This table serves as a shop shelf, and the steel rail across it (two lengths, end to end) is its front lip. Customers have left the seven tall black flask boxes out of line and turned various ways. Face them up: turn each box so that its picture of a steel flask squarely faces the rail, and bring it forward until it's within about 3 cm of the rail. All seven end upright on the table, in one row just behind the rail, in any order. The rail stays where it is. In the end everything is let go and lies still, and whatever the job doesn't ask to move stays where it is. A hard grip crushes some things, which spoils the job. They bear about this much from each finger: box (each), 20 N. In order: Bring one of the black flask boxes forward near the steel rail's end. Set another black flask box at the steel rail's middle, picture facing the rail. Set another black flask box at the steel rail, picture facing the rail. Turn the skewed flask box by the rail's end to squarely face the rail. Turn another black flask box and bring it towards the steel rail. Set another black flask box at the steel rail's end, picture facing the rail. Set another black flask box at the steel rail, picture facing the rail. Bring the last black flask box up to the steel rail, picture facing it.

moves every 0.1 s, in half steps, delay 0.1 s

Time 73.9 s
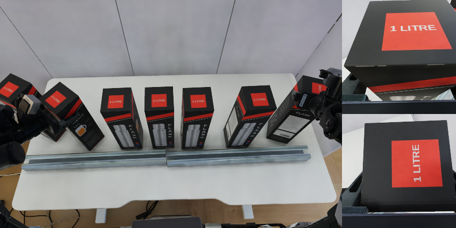C561 R609656352524563574595500469096 L413660347559527576579501438096

hold
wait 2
R500498500500500500494 L500500500500500500494
R500500500500500500494 L500500500500500500494
R500500500500500500488 L500500500500500500488
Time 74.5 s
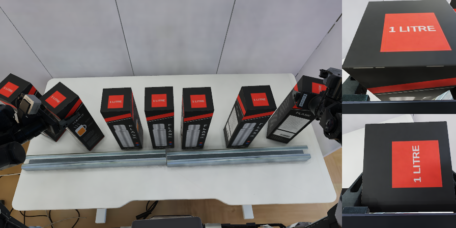C561 R609655352524563574595500470093 L414660347559527576579501438092

R500500500500500500488 L500500500500500500488
R500500500500500500488 L500500502500498500488
R500500500500500500488 L500500500500498500494
R500500500500500500494 L500500500500500500494
